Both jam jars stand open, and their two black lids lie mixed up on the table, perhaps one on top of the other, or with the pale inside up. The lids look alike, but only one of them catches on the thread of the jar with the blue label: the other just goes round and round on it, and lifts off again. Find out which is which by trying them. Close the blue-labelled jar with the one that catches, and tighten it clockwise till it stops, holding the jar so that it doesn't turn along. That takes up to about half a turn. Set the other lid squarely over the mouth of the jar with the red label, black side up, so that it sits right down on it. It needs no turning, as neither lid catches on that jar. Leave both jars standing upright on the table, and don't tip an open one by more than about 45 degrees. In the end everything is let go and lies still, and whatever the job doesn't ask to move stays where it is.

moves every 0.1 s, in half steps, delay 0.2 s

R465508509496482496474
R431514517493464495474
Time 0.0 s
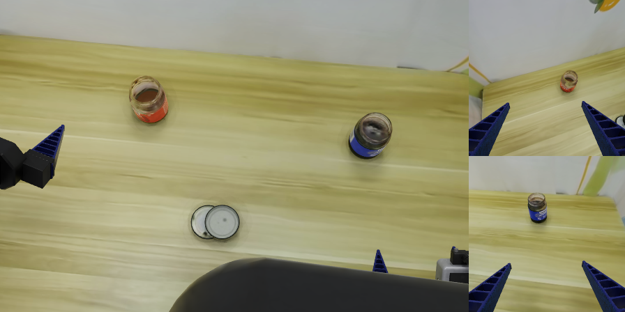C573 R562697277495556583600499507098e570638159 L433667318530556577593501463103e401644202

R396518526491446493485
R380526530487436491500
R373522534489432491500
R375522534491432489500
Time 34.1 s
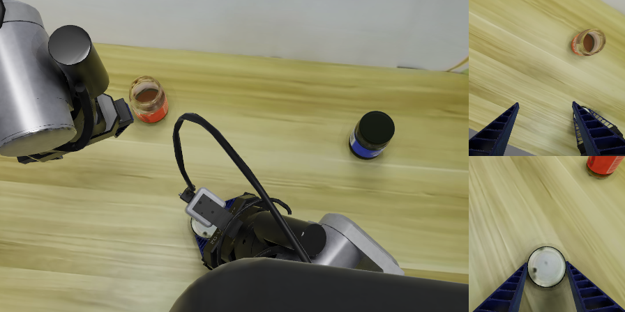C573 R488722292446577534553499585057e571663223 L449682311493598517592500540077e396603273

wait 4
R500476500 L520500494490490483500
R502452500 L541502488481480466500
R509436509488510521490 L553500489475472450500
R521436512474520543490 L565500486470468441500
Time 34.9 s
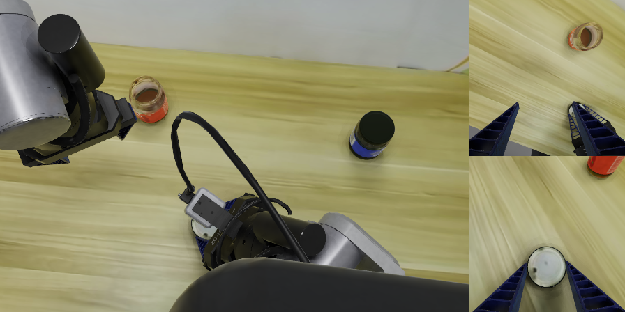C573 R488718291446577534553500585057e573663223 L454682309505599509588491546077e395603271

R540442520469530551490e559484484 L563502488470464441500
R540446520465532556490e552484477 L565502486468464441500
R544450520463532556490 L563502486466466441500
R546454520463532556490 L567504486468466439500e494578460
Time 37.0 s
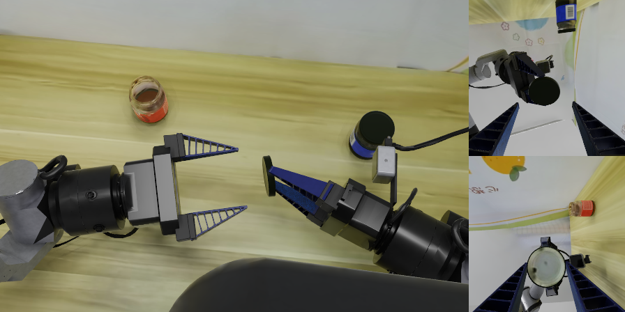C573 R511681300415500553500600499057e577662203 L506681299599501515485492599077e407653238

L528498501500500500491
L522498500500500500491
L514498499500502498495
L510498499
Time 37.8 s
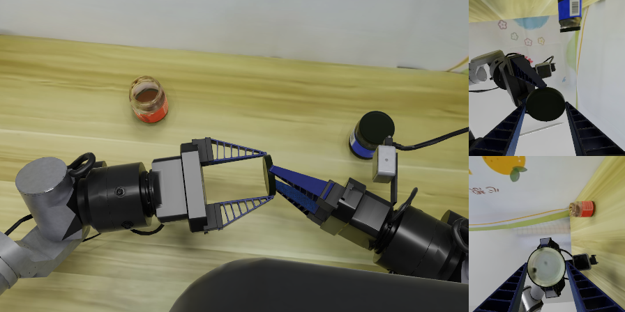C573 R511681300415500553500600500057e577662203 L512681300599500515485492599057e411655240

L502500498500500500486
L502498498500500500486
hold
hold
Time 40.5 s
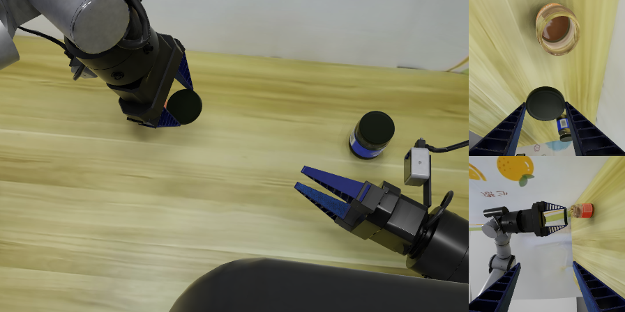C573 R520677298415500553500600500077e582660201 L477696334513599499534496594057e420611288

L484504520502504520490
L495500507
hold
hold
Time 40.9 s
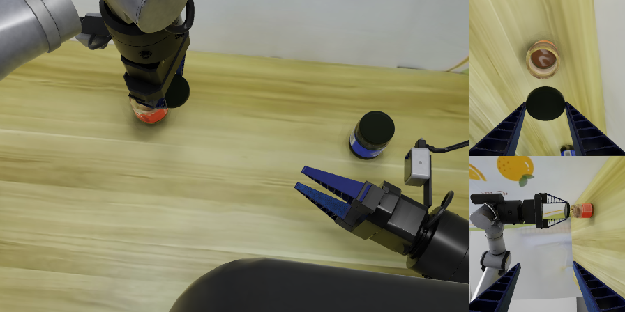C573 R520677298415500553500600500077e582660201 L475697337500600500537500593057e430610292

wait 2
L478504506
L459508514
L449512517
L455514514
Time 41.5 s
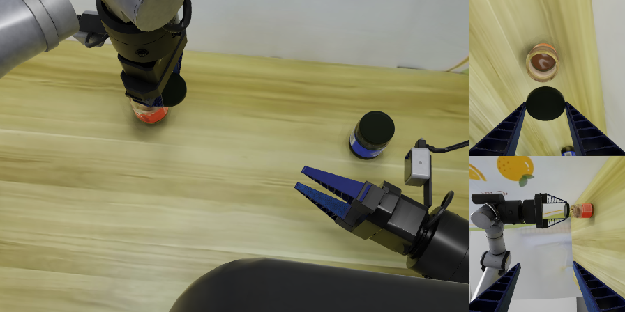C573 R520677298415500553500600500077e582660201 L471697339500600500538500593057e429610292

L469516509
L478518506
L488516503
L494512501
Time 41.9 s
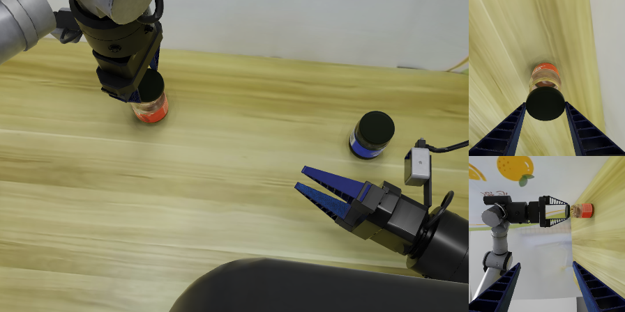C573 R520677298415500553500600500077e582660201 L464700341500600500537500593057e427611291

L500508498
L500508498
L500506500
hold
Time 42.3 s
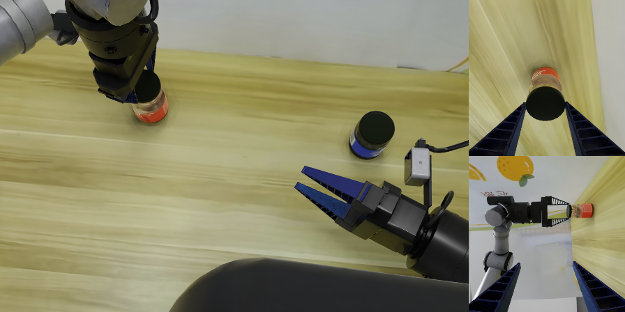C573 R520677298415500553500600500077e582660201 L463702341500600500537500593057e426612291

hold
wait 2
L502504498
L502506498
L500506498
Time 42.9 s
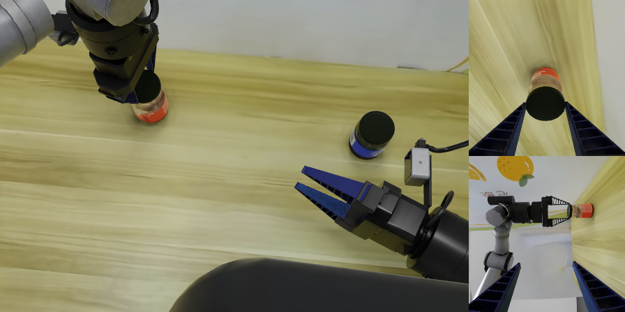C573 R520677298415500553500600500077e582660201 L463702341500600500537500593057e427612291

L500506498
L500506500
L500508500
L498506500
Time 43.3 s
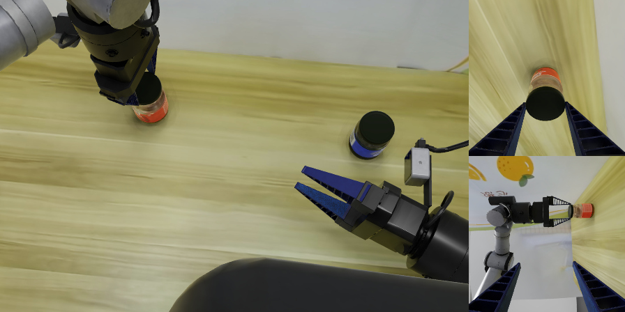C573 R520677298415500553500600500077e582660201 L464703341500600500537500593057e427613290

L498506500
hold
hold
hold
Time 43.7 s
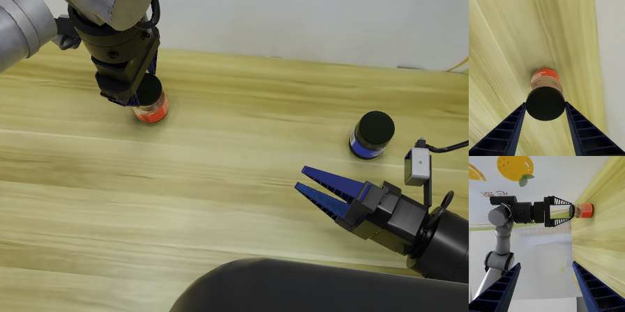C573 R520677298415500553500600500077e582660201 L463704341500600500537500593057e427613290

hold
L500500500500500500522
L500500500500500500522
L500500500500500500515
hold
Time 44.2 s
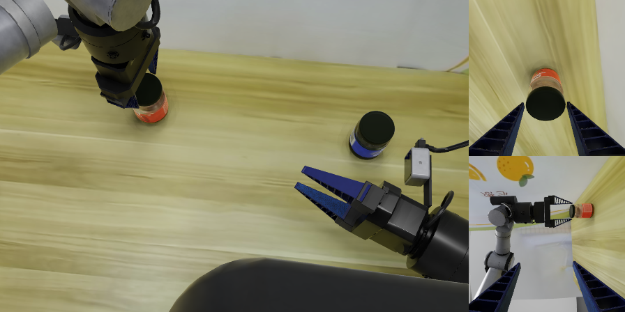C573 R520677298415500553500600500077e582660201 L463704341500600500537500593075e427613290

hold
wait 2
L500480500
L500460500
L525446494
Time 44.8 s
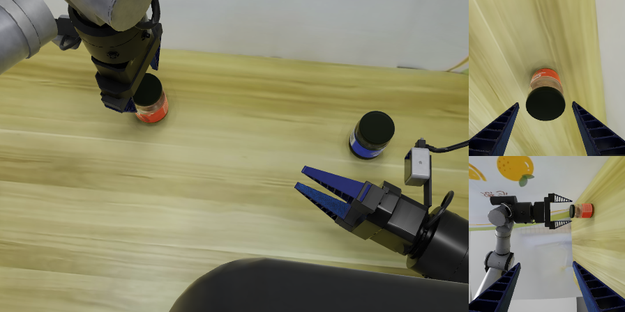C573 R520677298415500553500600500077e582660201 L463704341500600500537500593077e427612291

L553446483
L556462481
L547478485
L527490491
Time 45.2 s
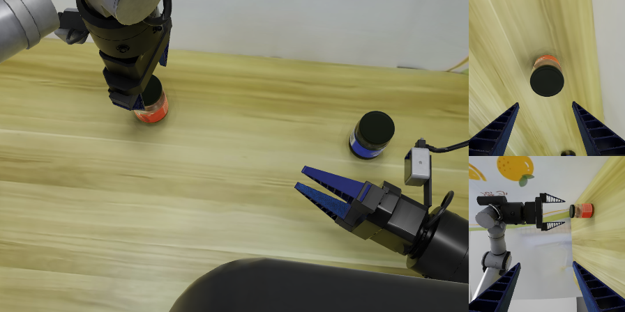C573 R520677298415500553500600500077e582660201 L471694338500600500536500593077e427609291

L510494497
L500496500
L500496502
L500496502
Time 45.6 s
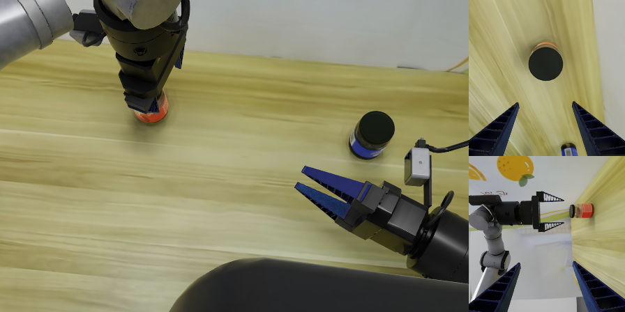C573 R520677298415500553500600500077e582660201 L474694337500600500537500593077e428608292

L500496502
hold
hold
hold
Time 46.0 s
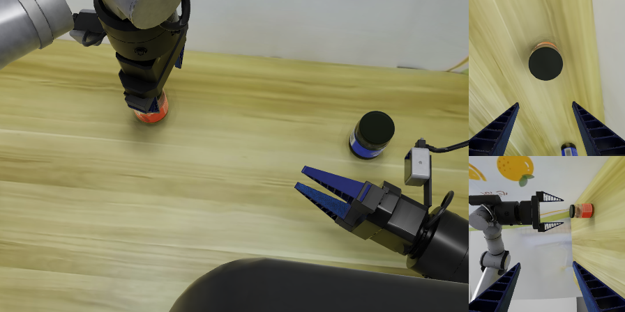C573 R520677298415500553500600500077e582660201 L474694337500600500537500593077e428608292

hold
hold
hold
hold
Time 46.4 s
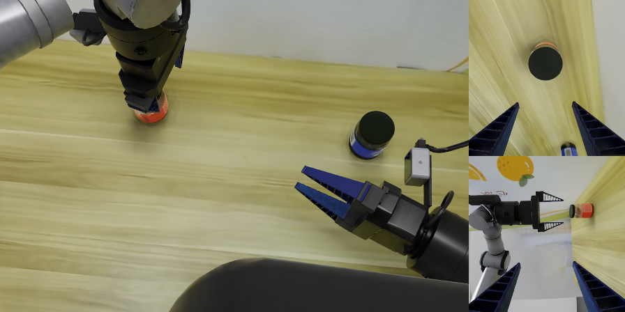C573 R520677298415500553500600500077e582660201 L474693337500600500537500593077e428608292

hold
hold
hold
hold
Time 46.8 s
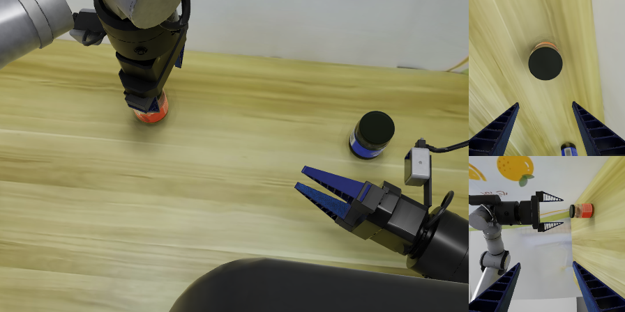C573 R520677298415500553500600500077e582660201 L474693337500600500537500593077e428608292

done
